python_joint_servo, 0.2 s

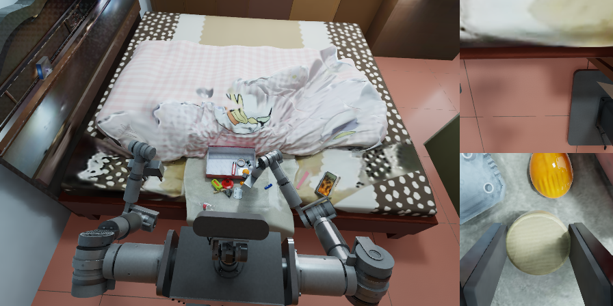R joints 146 -93 -124 -63 33 102 -23, 499 -84 43, 10 15 -98, 85 -52 1, 31. L joints -117 -87 104 -110 -13 133 -20, 460 423 124, 1 -2 -100, 0 -100 2, 80. Camera -112 5 1263, 56 2 -83, 6 -100 2
right.servo_j([2.547, -1.616, -2.165, -1.100, 0.568, 1.782, -0.404])
right.gripper.move(0.031)
left.servo_j([-2.035, -1.518, 1.817, -1.913, -0.227, 2.323, -0.356])
left.gripper.move(0.080)

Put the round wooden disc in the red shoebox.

right.servo_j([2.589, -1.661, -2.118, -1.098, 0.518, 1.789, -0.252])
right.gripper.move(0.020)
